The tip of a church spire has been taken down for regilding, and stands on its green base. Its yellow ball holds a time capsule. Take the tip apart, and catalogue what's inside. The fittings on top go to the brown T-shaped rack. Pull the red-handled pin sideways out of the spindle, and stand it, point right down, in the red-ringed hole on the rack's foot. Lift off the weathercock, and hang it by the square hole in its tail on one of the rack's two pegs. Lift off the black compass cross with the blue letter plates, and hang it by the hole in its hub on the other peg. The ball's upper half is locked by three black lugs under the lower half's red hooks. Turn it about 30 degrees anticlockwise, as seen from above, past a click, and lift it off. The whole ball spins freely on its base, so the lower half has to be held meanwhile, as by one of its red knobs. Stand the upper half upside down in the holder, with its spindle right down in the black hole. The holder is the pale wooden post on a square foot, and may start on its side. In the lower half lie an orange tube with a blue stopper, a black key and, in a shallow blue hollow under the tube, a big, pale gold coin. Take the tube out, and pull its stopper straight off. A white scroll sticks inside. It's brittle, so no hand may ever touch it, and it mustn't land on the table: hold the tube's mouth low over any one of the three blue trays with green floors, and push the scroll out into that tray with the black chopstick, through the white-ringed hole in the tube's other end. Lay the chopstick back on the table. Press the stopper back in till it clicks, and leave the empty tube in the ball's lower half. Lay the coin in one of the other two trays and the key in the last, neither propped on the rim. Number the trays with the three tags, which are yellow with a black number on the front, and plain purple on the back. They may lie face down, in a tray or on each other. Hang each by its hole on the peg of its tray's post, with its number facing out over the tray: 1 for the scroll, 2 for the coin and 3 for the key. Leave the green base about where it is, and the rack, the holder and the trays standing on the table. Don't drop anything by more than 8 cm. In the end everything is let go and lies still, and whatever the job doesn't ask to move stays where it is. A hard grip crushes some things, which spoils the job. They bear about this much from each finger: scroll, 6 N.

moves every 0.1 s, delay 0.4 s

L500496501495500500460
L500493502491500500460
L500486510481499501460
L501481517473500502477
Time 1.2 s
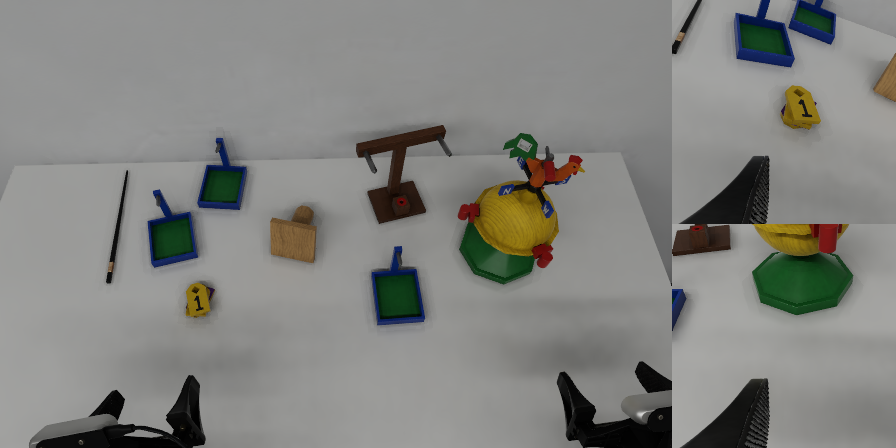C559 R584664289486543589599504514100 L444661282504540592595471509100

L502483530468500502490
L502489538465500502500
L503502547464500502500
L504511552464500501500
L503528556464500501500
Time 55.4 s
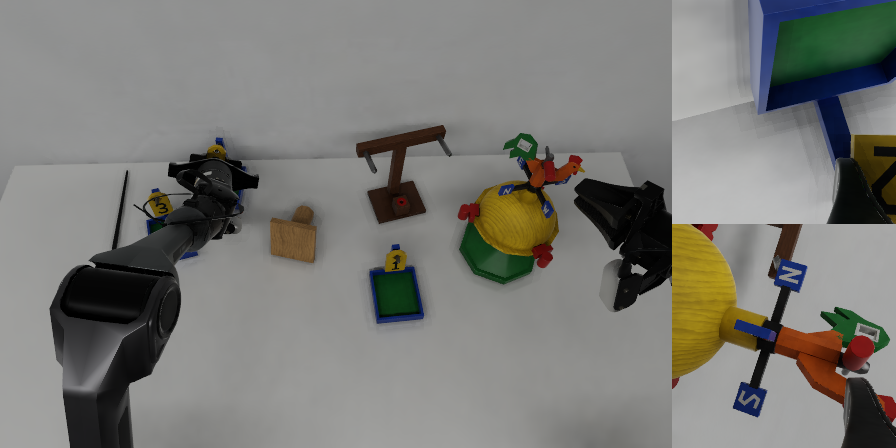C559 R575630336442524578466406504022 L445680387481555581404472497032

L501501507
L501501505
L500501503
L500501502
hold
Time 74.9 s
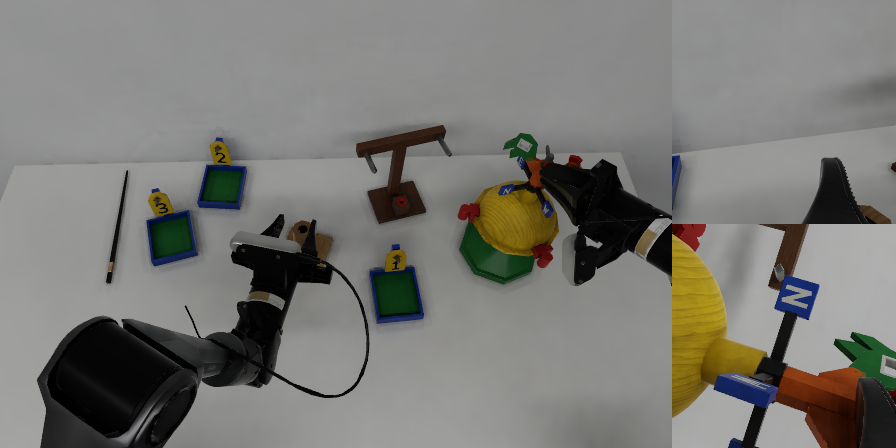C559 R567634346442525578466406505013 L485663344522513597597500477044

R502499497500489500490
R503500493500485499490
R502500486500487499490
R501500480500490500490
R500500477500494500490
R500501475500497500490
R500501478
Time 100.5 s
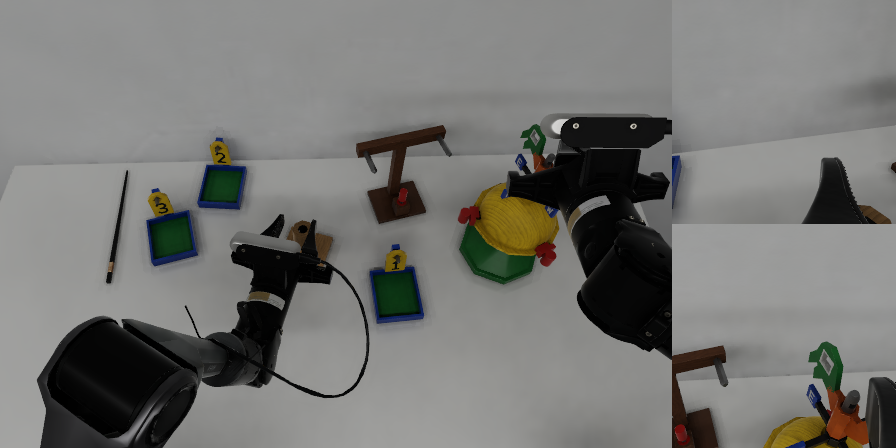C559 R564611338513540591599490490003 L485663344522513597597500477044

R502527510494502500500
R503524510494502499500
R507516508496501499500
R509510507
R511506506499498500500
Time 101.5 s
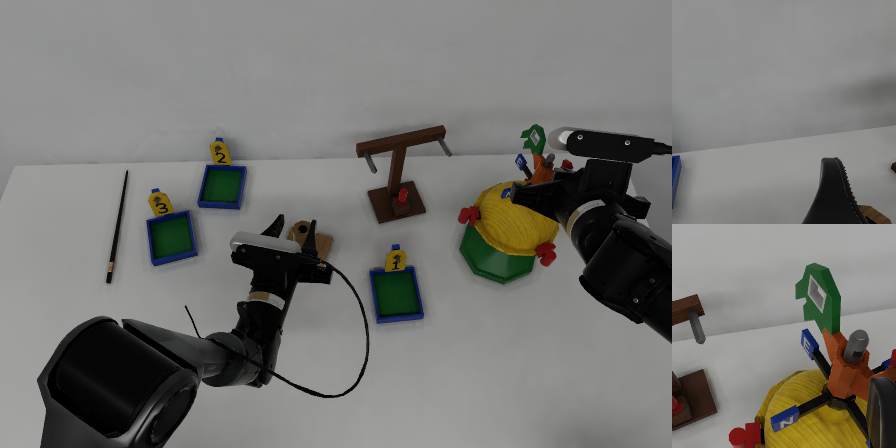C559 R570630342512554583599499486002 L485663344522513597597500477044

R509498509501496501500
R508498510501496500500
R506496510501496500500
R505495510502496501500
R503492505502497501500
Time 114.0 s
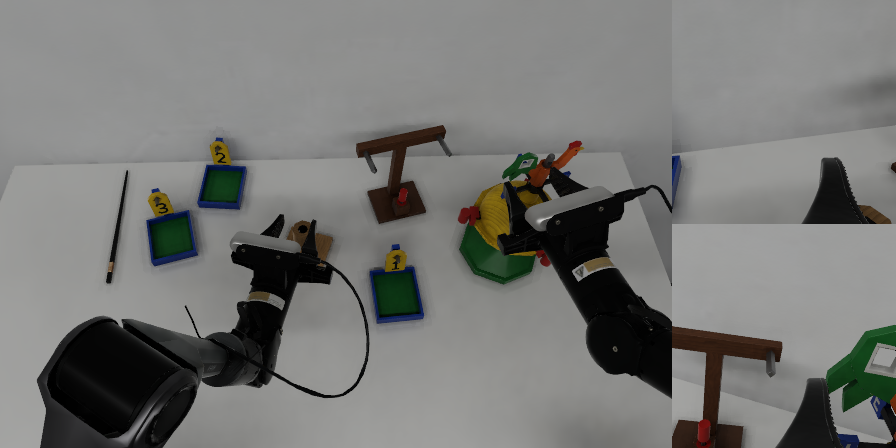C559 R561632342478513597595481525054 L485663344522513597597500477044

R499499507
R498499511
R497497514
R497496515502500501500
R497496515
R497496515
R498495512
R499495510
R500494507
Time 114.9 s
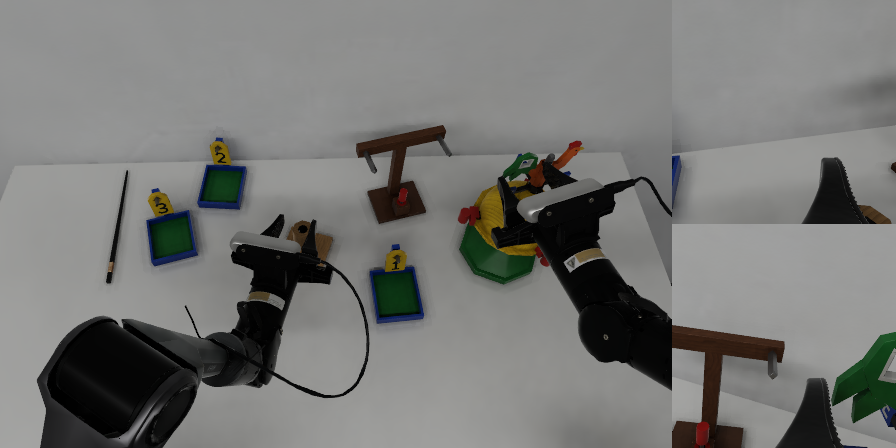C559 R560633346478514596595481525054 L485663344522513597597500477044

R500494505
R500494504
R500494503
R500494503
R500494503
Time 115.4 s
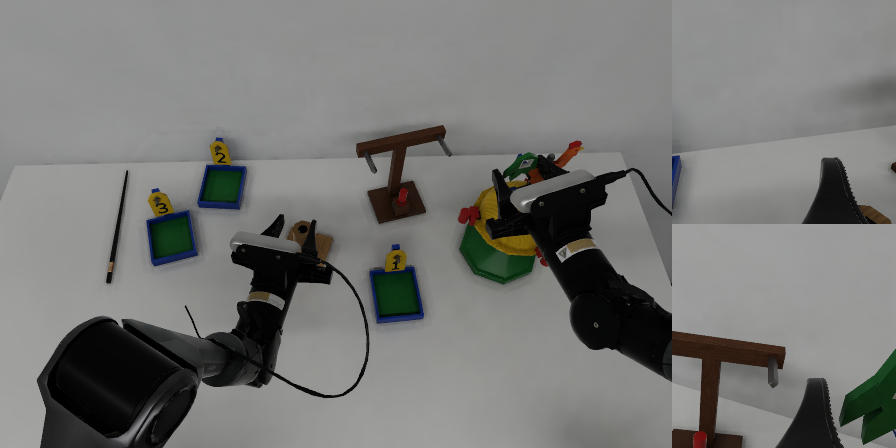C559 R559634349478514596595481525054 L485663344522513597597500477044

R500495503
R501497502
hold
hold
hold
hold
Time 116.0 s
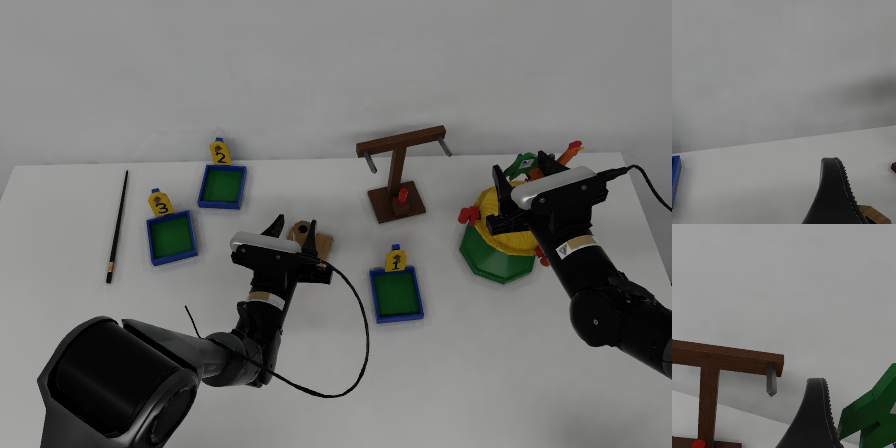C559 R559632350478513597595481525054 L485663344522513597597500477044

R500500500500500500495
R500500500500499500495
R500500500500499500493
R500500500500500500493
R499501500500500500493
R499501500500500500493
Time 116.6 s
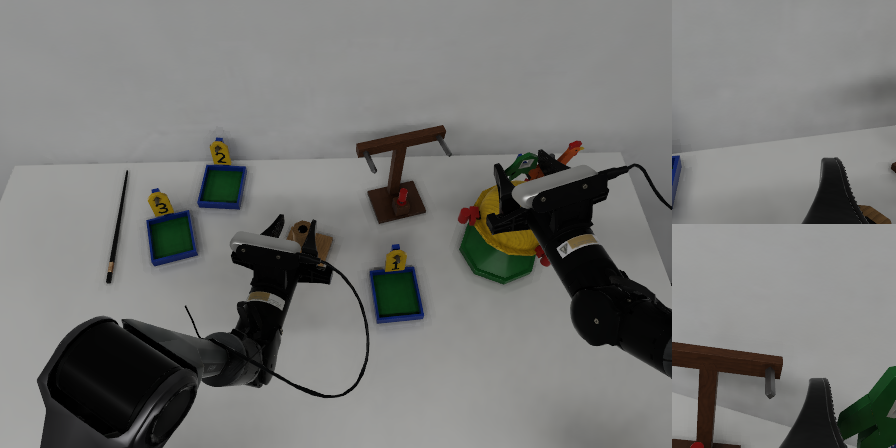C559 R559632350477512597595481525051 L485663344522513597597500477044

R500501500500500500493
R500501499500500500495
R499501499500500500495
R500497499500500500506
R500492499
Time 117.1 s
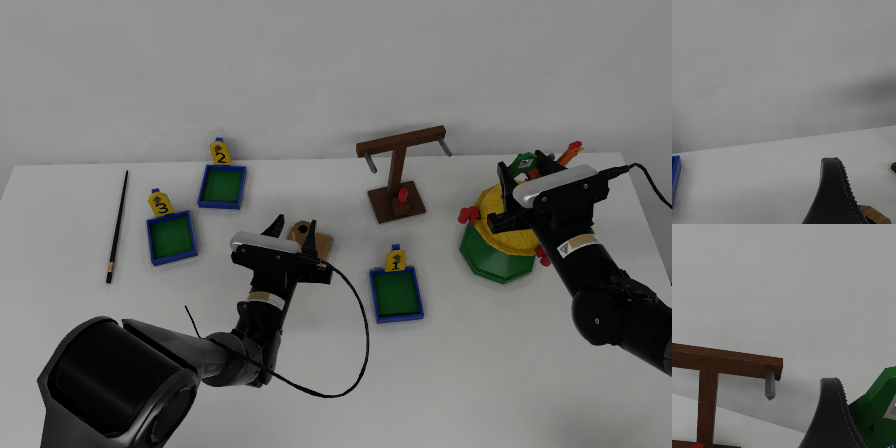C559 R559632350477512597595481525043 L485663344522513597597500477044

R500483499
R499474499
R500466499
R501463498
R501464497
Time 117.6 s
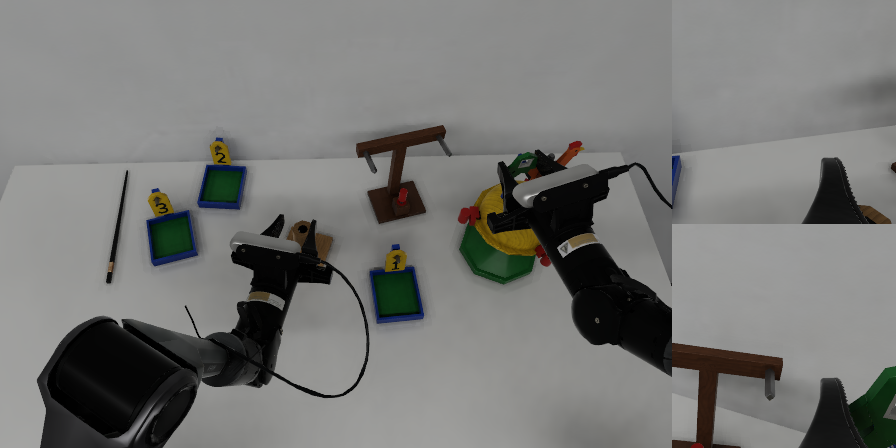C559 R559632350477513597595481525043 L485663344522513597597500477044

R500465497
R500472497
R500478497
R499486497
R499492497
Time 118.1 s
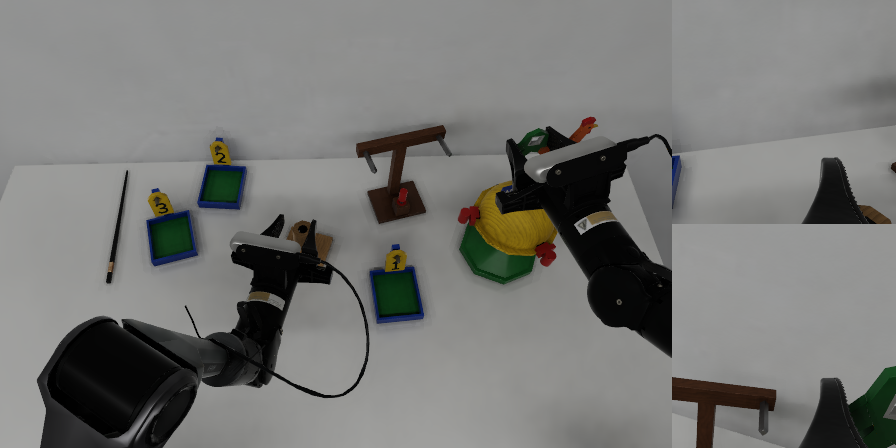C559 R559620350477512597595481525043 L485663344522513597597500477044

R499495497
R499495497
R499495497
R500495497
R500495497
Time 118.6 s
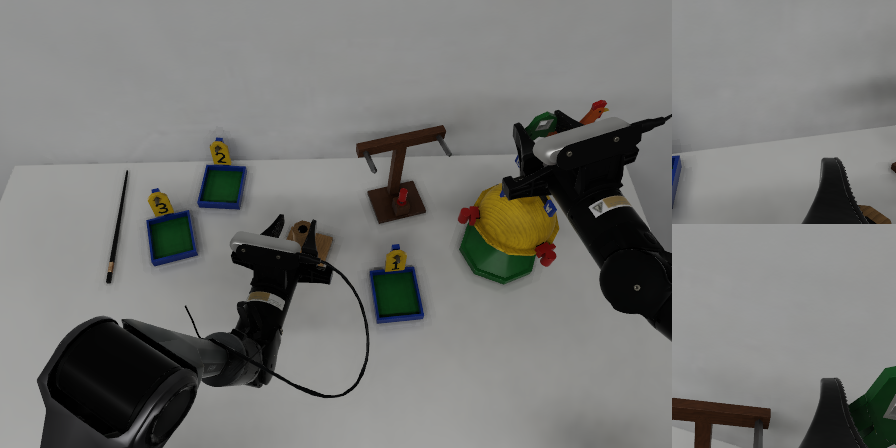C559 R559614351478512597595481524043 L485663344522513597597500477044

R500497498
hold
hold
hold
R492497505500500506500
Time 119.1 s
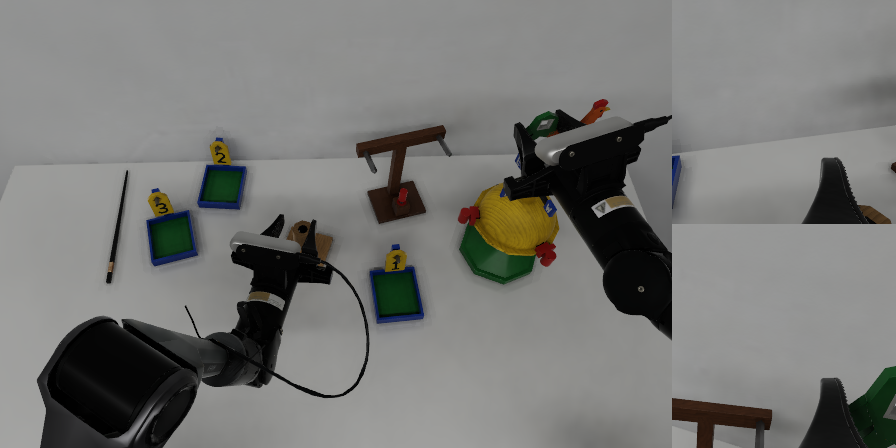C559 R559613350477512597595481525043 L485663344522513597597500477044

R485494509500500511500
R470500517499499521500
R459509524497499528500
R451528525494498531500
R448544523491498530500
R448557517488499528500
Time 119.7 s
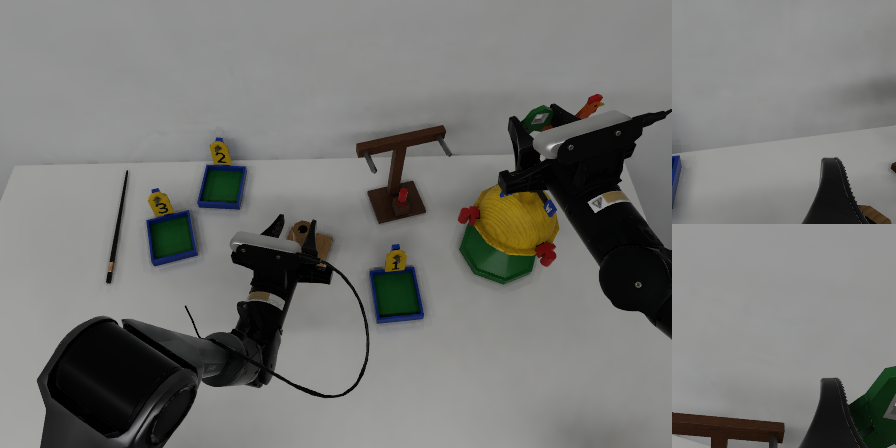C559 R555611351475510596596488526043 L485663344522513597597500477044

R448562512488499525500
R450565506488499523500
R452566502488499523500
R458559500490500520500
R463551500492500517500
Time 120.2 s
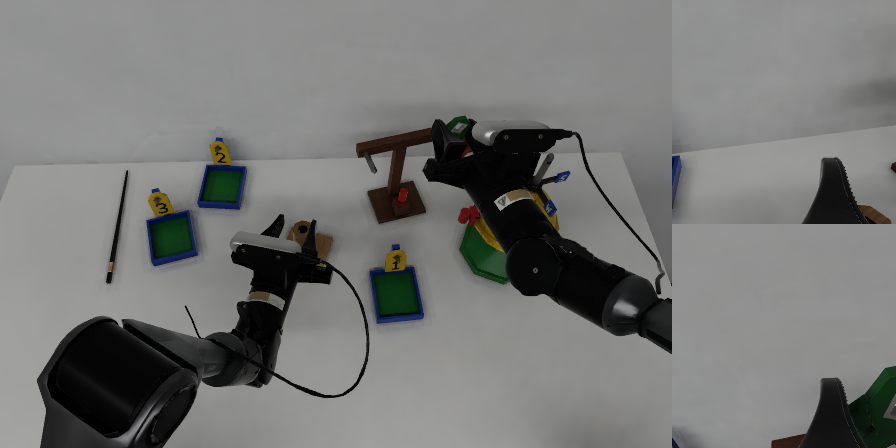C559 R534626358469513594592530526043 L485663344522513597597500477044

R476533505496500510500
R487520512498501506500
R494509512
R497504511
R500503508
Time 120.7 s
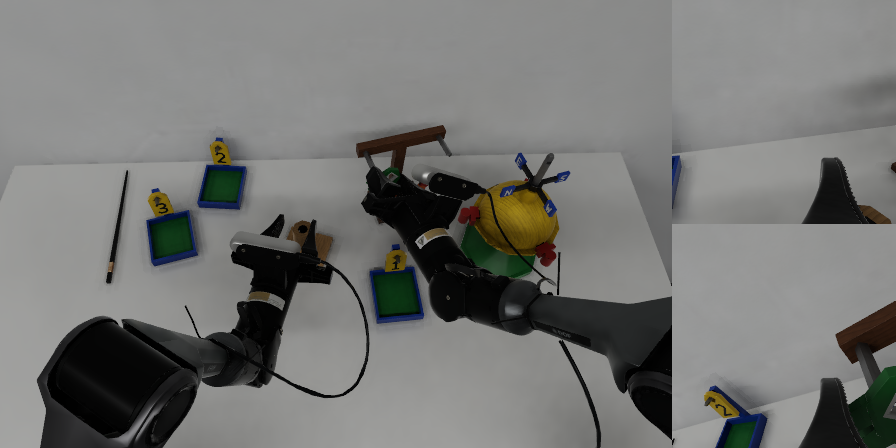C559 R515652358464521591580558518043 L485663344522513597597500477044

R502504505
R502505503
R502505502
R501505502
R501505502
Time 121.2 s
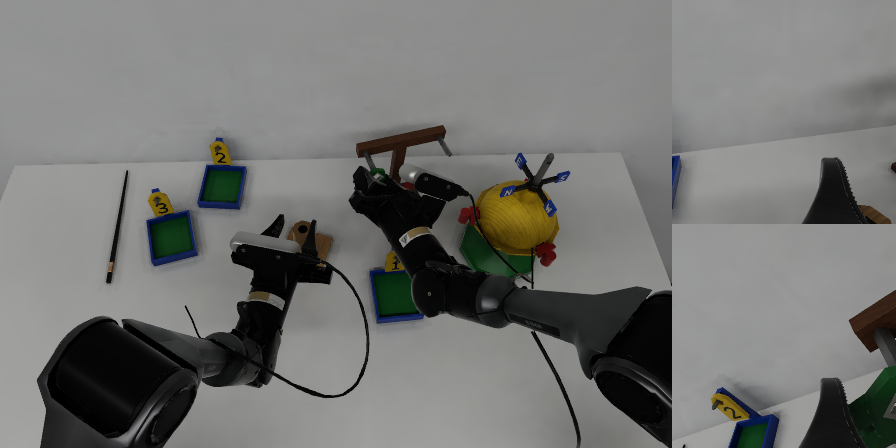C559 R512654361464520591577562517043 L485663344522513597597500477044

R501504501
R501502501
hold
hold
hold
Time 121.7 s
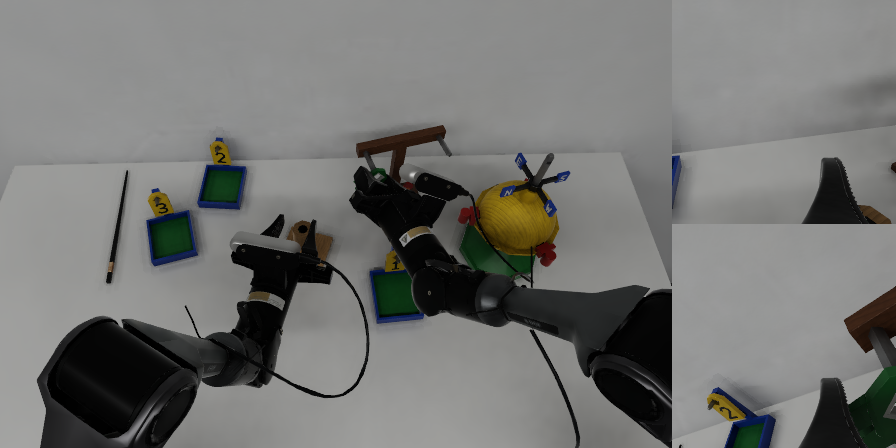C559 R512655361464521591577561517043 L485663344522513597597500477044

hold
R500500501
R500501501
R499502503
R499501505
R499500505
R499500505
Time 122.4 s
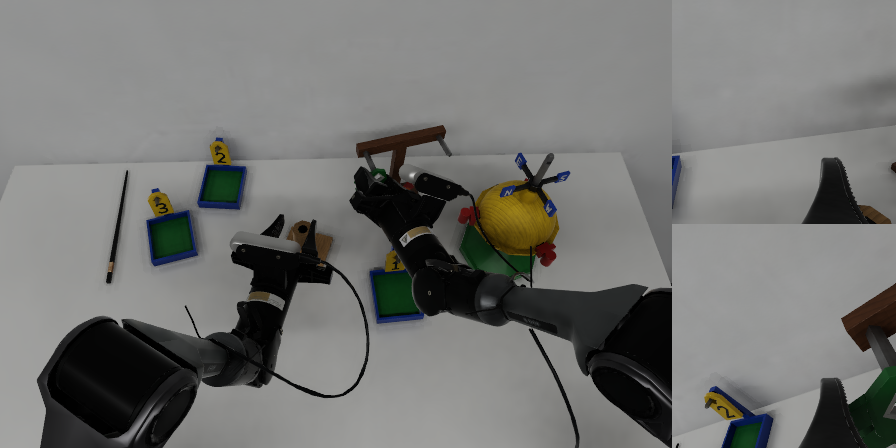C559 R512656361464521591578561517043 L485663344522513597597500477044

R498500504
R498500504
R498501504
R498501504
R498502503
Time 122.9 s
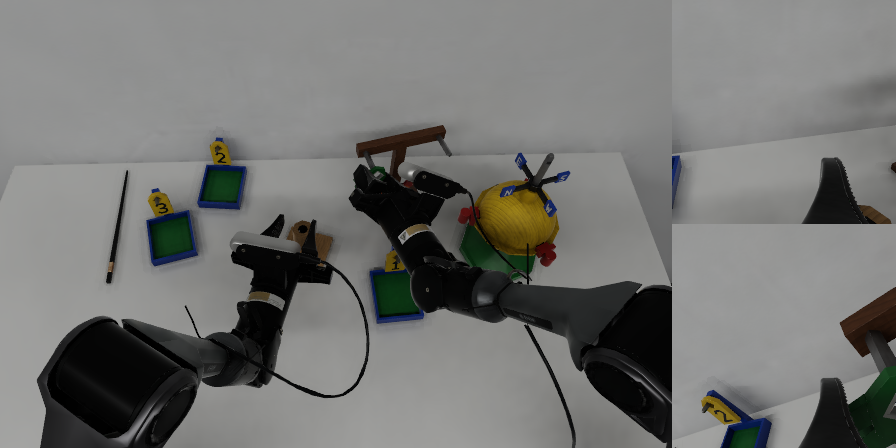C559 R512656363464520591578561517043 L485663344522513597597500477044

R498502502
R498503501
R498503500
R498503499
R499502499
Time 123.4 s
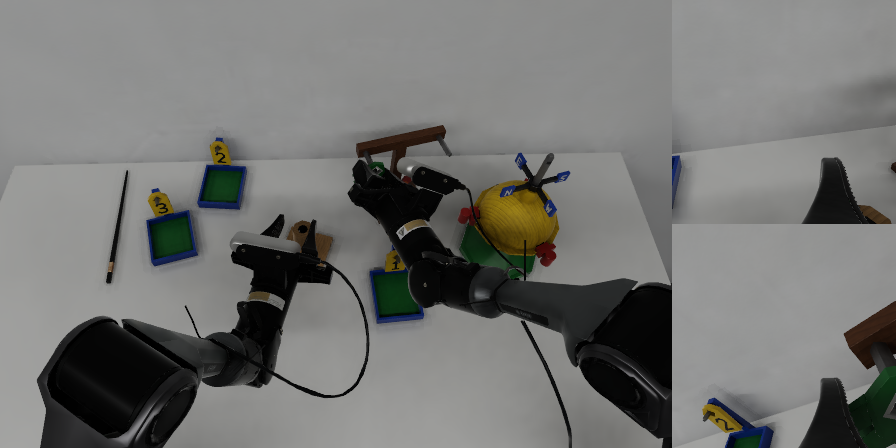C559 R511656365464519591577561517043 L485663344522513597597500477044

R499502500
hold
hold
hold
hold
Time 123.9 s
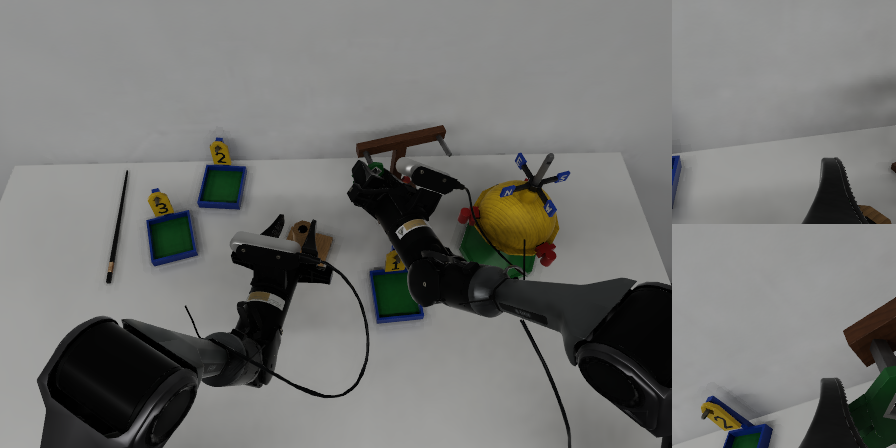C559 R511656365464520591577561517043 L485663344522513597597500477044

hold
R499500501
R499500502
R499500503
R499501504
R499501506
R499501507
R498501507
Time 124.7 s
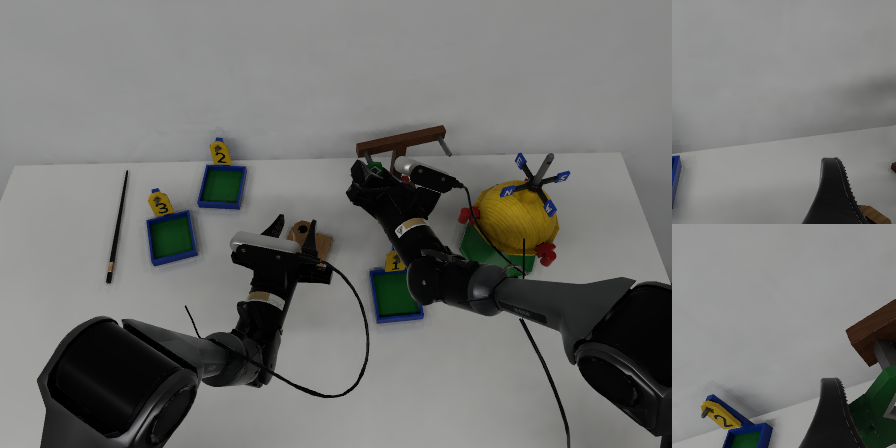C559 R511656365464520591578561517043 L485663344522513597597500477044

R498501507
R498501506
R499501505
R499501504
R499501502
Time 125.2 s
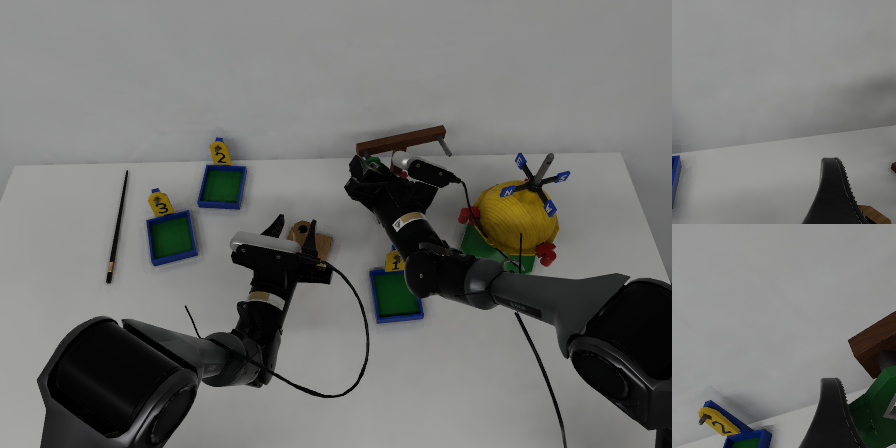C559 R510657368464521591578561517043 L485663344522513597597500477044

hold
hold
hold
hold
R500499500500499500518
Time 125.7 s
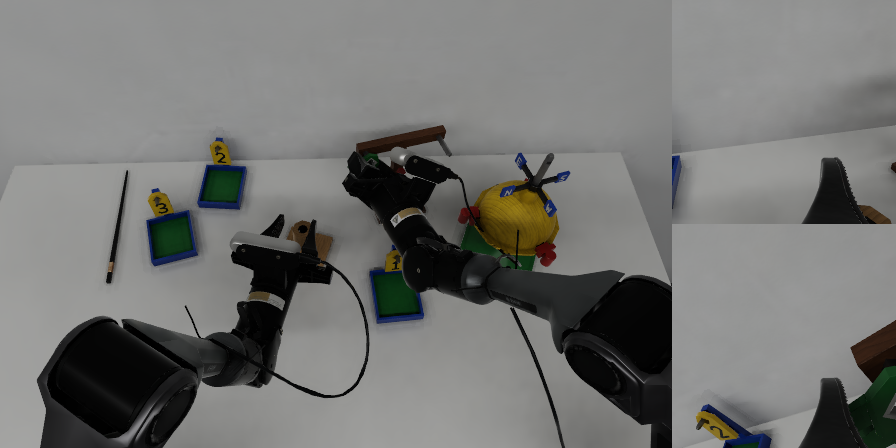C559 R510657370464521591578561517043 L485663344522513597597500477044

R500500500500499500518
R500500500499500500510
hold
hold
hold
R502498495
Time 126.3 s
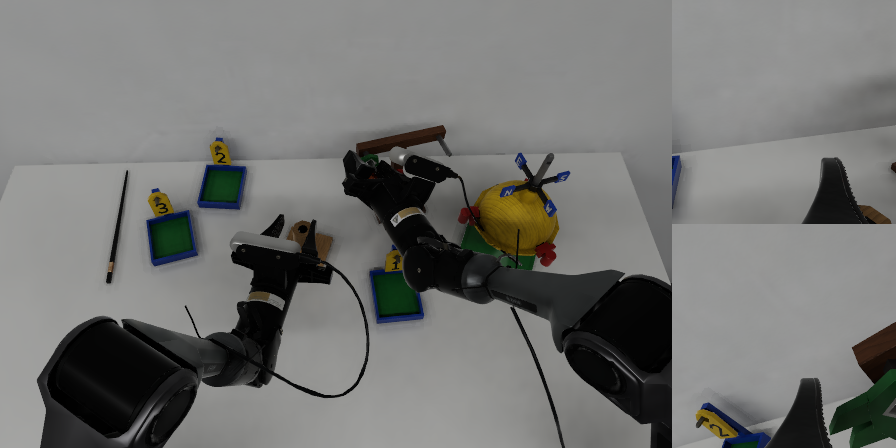C559 R509657370463521591578560518059 L485663344522513597597500477044

R502497490
R506494481
R511490474500499500500
R518477471499498499500
R524466471499496497500
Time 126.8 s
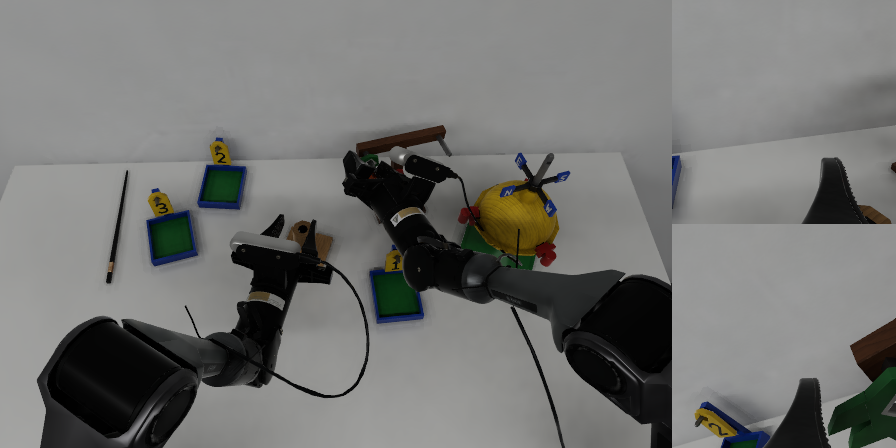C559 R510657370464522591578560517060 L485663344522513597597500477044

R530457469497493494500
R536455468496491491500
R539462471494489486500
R539469473492488481500
R543480475490488476500
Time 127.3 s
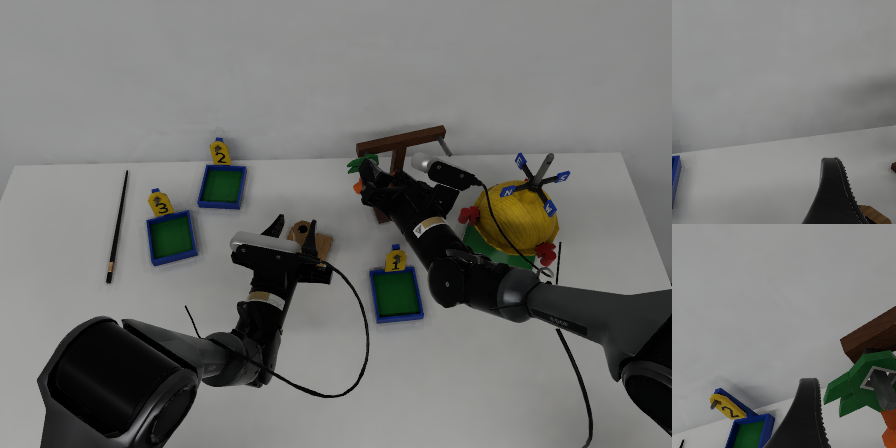C559 R516649360461524589578560518060 L485663344522513597597500477044

R547485476488488473500
R553486473488489471500
R558487468487490470500
R562497467485493471500
R564506468483495471500
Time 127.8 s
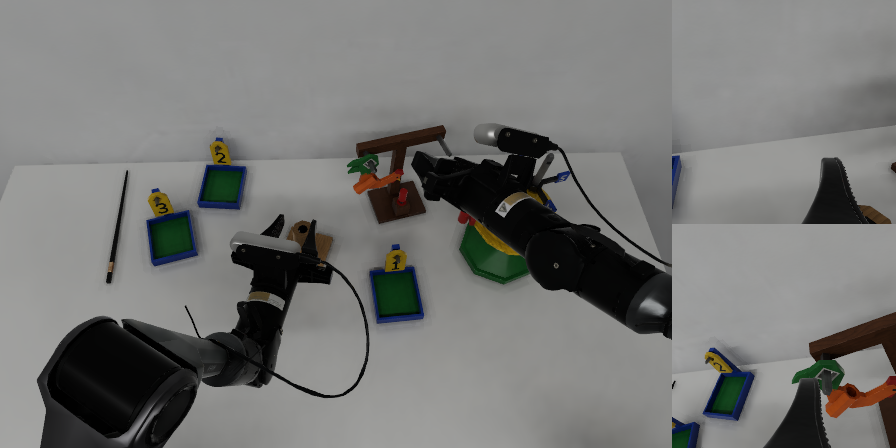C559 R534633350456541580586545525060 L485663344522513597597500477044

R561521474480496474500
R557531480479498476500
R544529487482499482500
R533526492485499487500
R519517496491499493500
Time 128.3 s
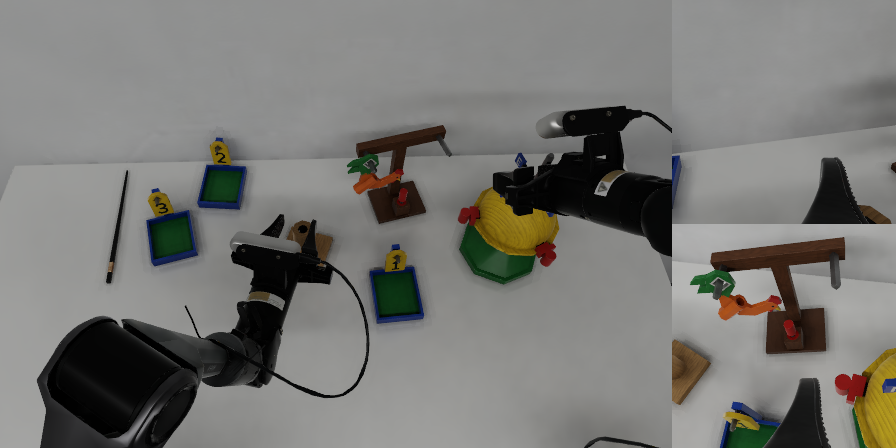C559 R559629339469570565594514530060 L485663344522513597597500477044

R509509498496500496500
R503504500
R502503500
R501503500
R500503500
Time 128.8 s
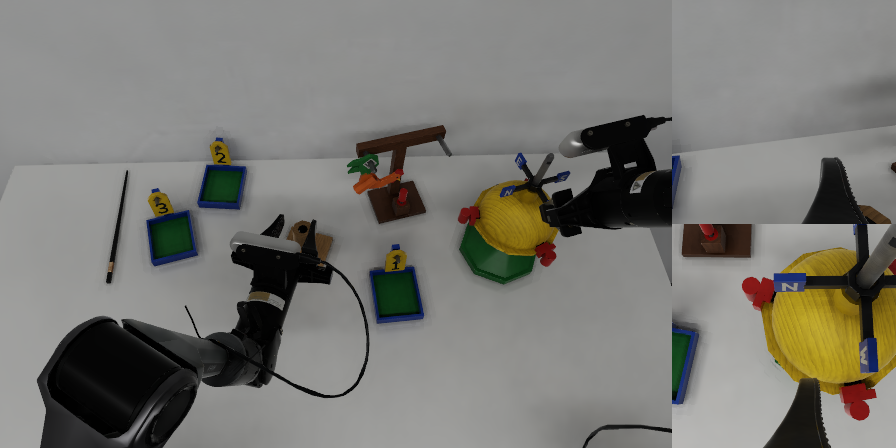C559 R573638335484585549595501530060 L485663344522513597597500477044

R500503500
R500503500
R500502500
hold
hold
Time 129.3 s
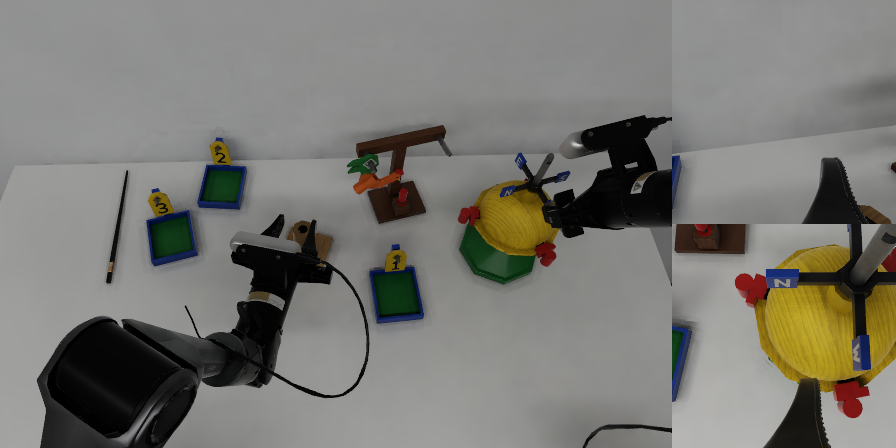C559 R574638335485586549595499531060 L485663344522513597597500477044

hold
R498504501499500500460
R497507503499499501460
R496512507500499501475
R495516510500500501495
R494519512
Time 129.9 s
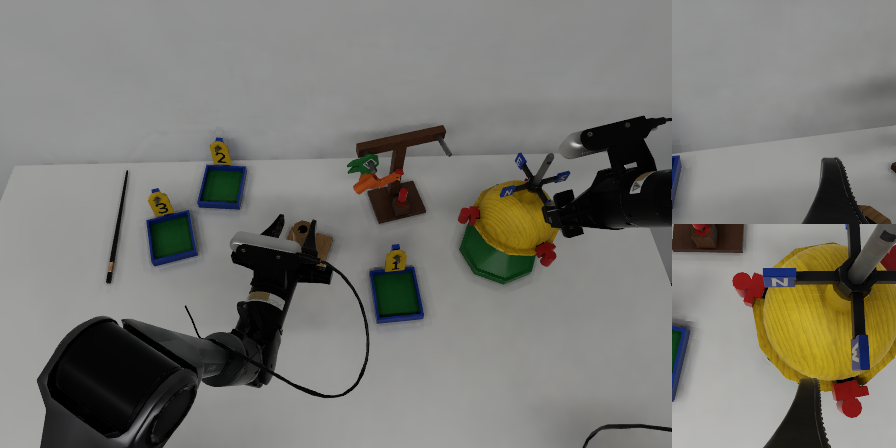C559 R575639335486586549595499530052 L485663344522513597597500477044

R494521513
R495516511
R496512509
R497506505
R498502503
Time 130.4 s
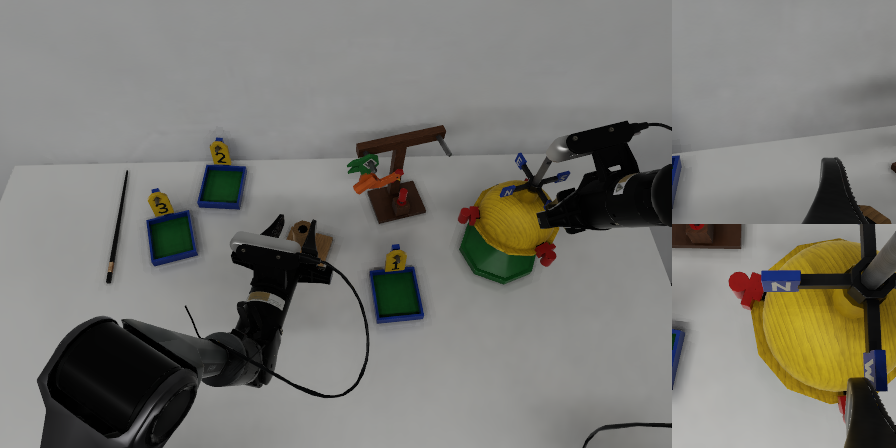C559 R574644338486587547595499530021 L485663344522513597597500477044

R498501501
R498500501
R498500501
hold
hold
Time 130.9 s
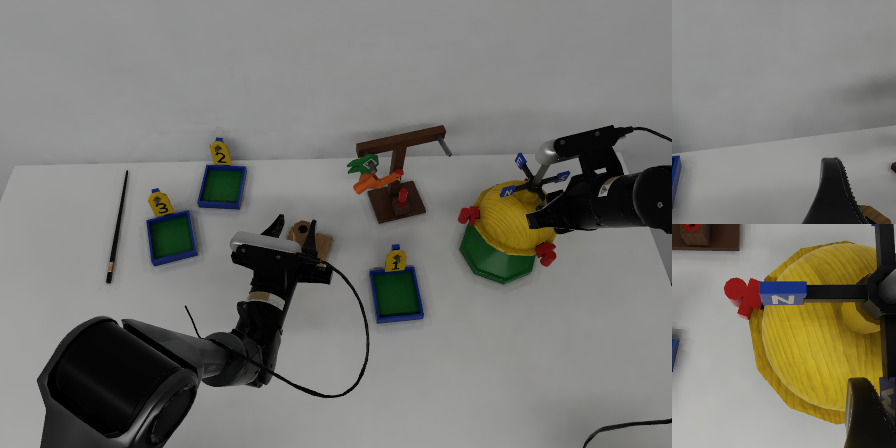C559 R573649340486587547595499530021 L485663344522513597597500477044

hold
hold
R499500500500500500480
R500500500500500500480
R500500500500500500494
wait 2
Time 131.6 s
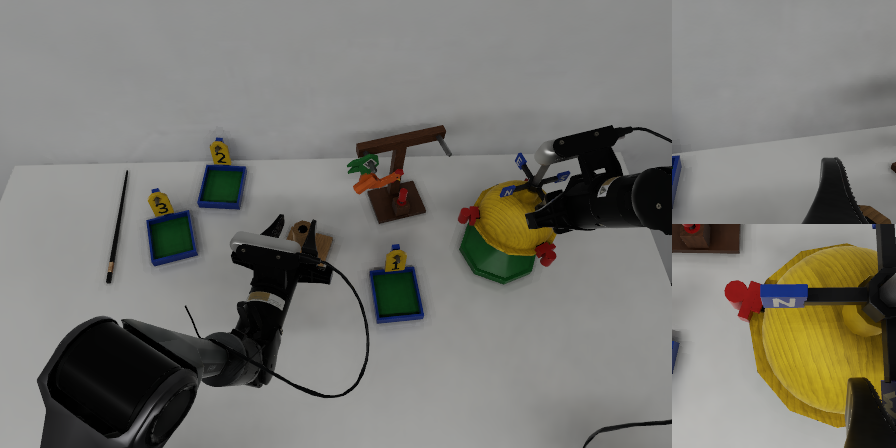C559 R572649341486587548595499530014 L485663344522513597597500477044

hold
R500496500
R500492500
R500483500
R500475500
R501469499
R501465499
R501464499
R502463499
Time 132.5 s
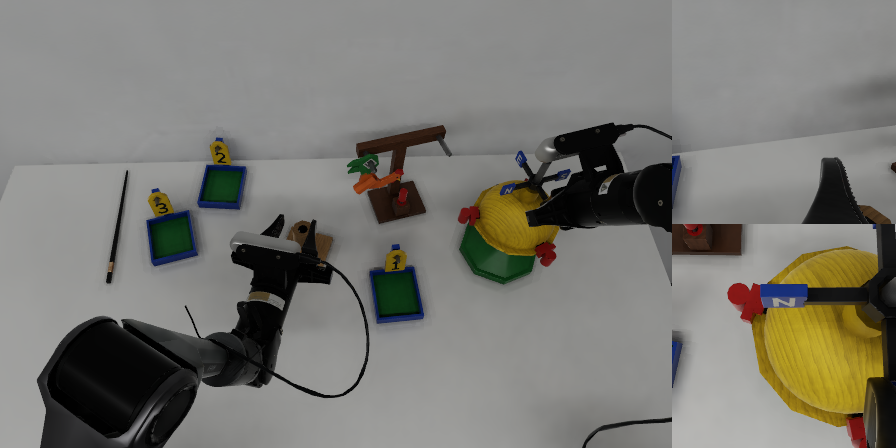C559 R572648341485587548595499530005 L485663344522513597597500477044

R502464499
R502465498
R502472498
R502479499
R502488498
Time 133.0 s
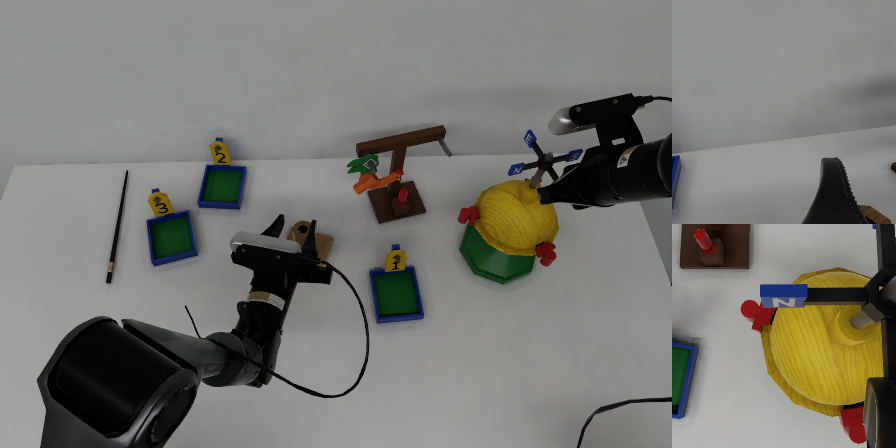C559 R572635341485587547596501529005 L485663344522513597597500477044

R502494498
R502497499
R502497499
R502497499
R502497499
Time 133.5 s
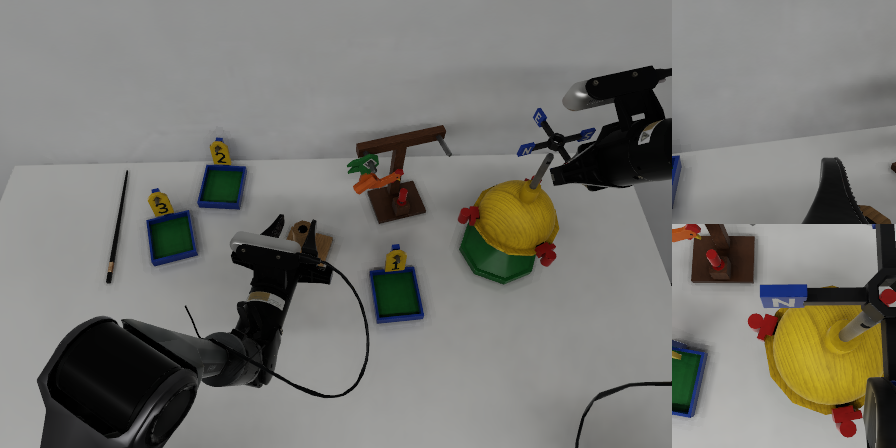C559 R572626341484586548595501530005 L485663344522513597597500477044

R502498500
R502499500
hold
hold
hold
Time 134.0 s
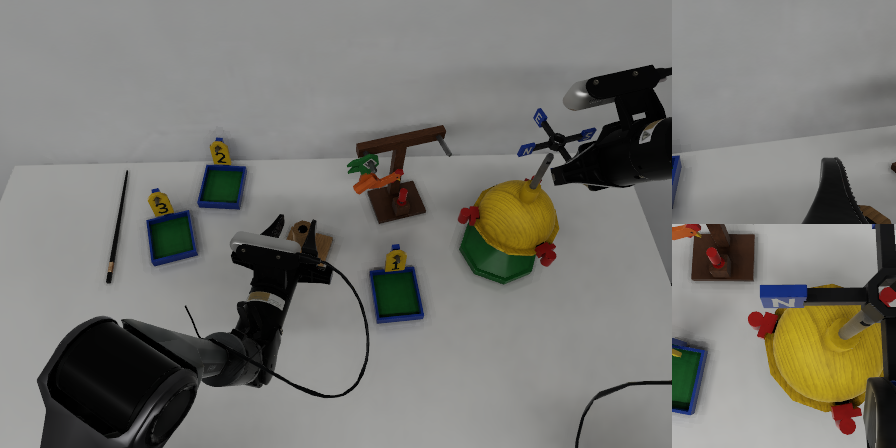C559 R572626341485587548595500530005 L485663344522513597597500477044

R492500505502500504496
R483501510503501507496
R466502520506503515496
R450502528508504523496
R438501533509506530496
R433501535509509534496
R434499533507513538496
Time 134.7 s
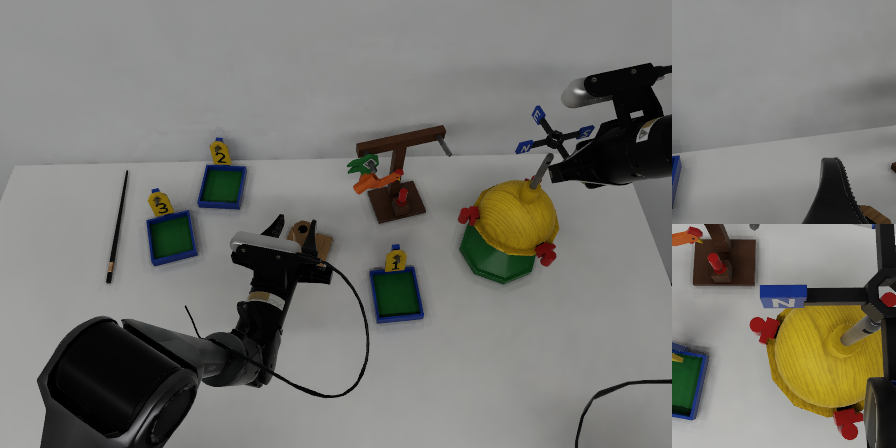C559 R571626341484586548595501530005 L485663344522513597597500477044

R437497530505516540496
R446496525503519541496
R454496520502522541496
R468500516500525540496
R478503514498527539496
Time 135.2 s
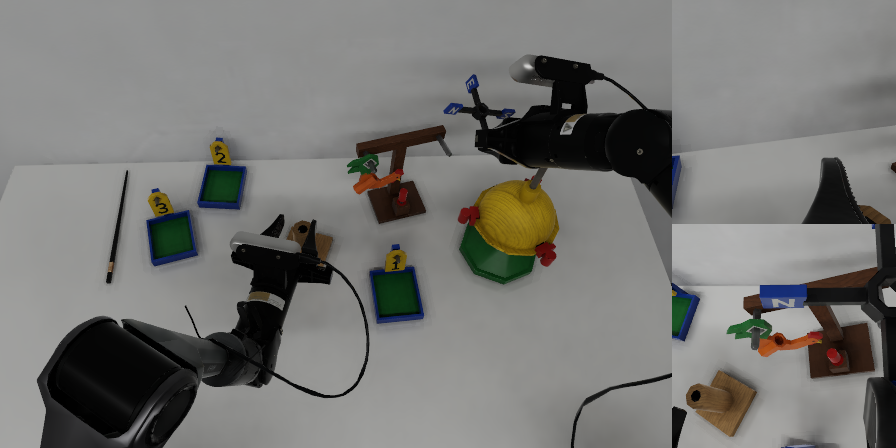C559 R544627354457567560590539520005 L485663344522513597597500477044

R491509511497529537496
R500514509495532535496
R512521504495534532496
R521527500494536529496
R529532498495538526496
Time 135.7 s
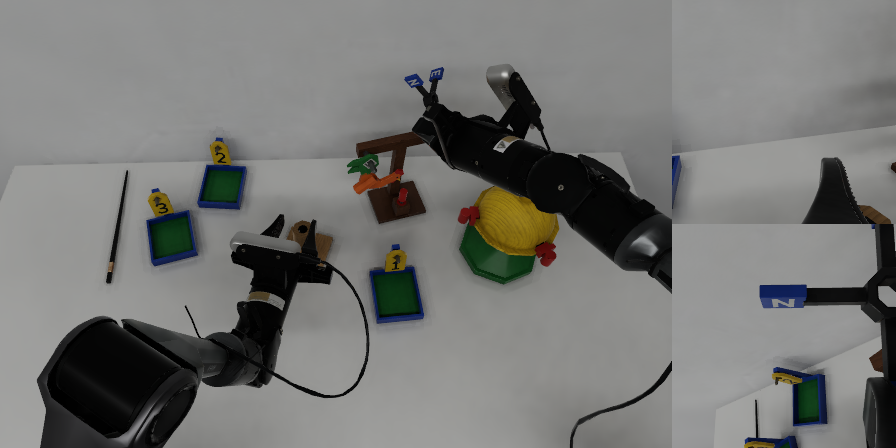C559 R526627360448544573563578498005 L485663344522513597597500477044

R533534496496540524496
R529534500498541523496
R523532504500541522496
R515529506502537518496
R509525507503533515496
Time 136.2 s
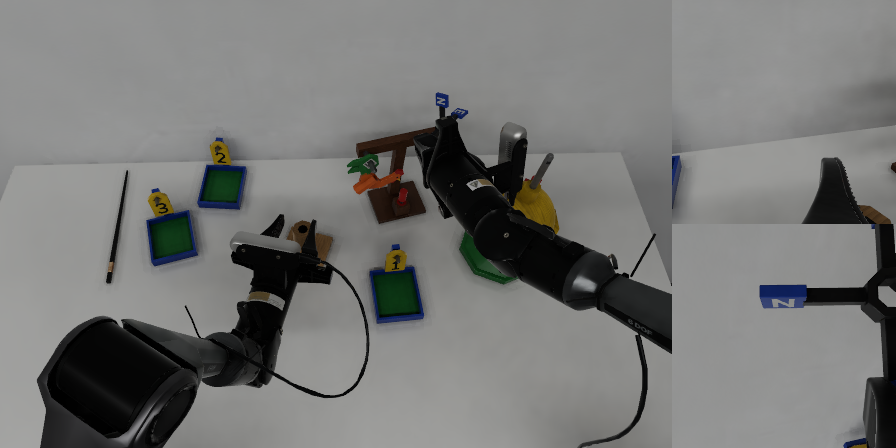C559 R529636361474532591511595470005 L485663344522513597597500477044

R507517509502523509496
R507511511501515505496
R505505510501507502496
R505501509501504500496
R506500505500503499496
